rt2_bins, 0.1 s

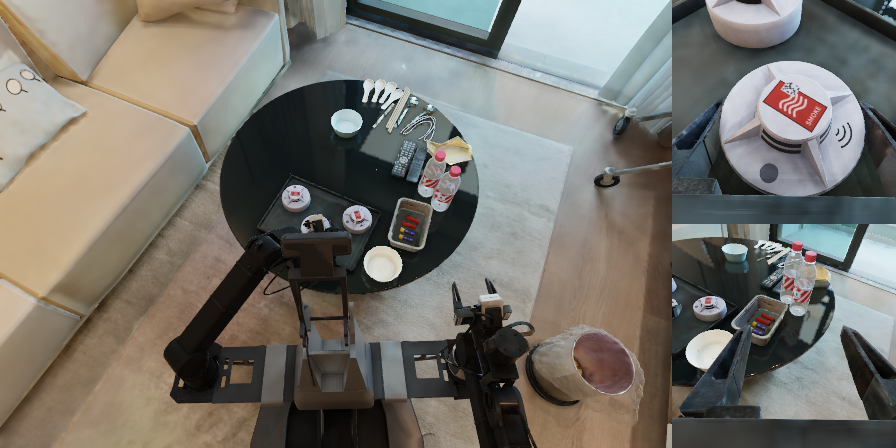R 131 -330 293, 99 4 -17, 6 -99 11, 70. L 425 46 28, 87 20 -45, 23 -97 0, 96. Camera -144 -14 1129, 47 -1 -88, -2 -100 0

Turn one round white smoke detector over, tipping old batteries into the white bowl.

0 128 128 128 128 128 128 79 128 127 132 128 128 127 116
